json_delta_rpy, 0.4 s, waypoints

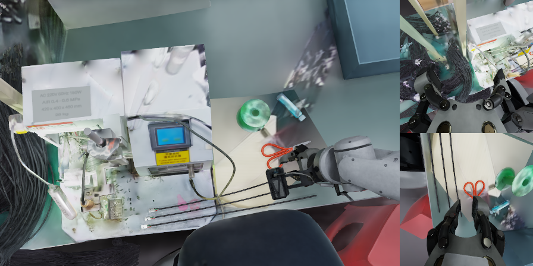R 301 -202 72, 15 38 -91, 97 10 20, 25. L 354 454 360, 76 -31 -57, -37 -93 1, 121. Camera 186 39 1286, 19 -3 -98, -16 -99 0

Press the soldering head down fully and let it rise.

{"right": {"position": {"x": -46.7, "y": 88.4, "z": 70.0}, "rotation": {"roll": 8.1, "pitch": 8.8, "yaw": -2.5}}}
